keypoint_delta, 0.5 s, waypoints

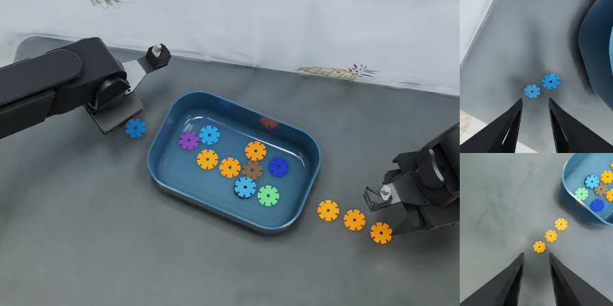R 221 931 237, -38 90 -21, -33 8 94, 38. L -177 986 413, -3 100 6, 59 7 -81, 40. Camera 1030, 0 94 33, 100 0 0

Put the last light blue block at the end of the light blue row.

R500500500501500497499500506 L545446477535497516515501512
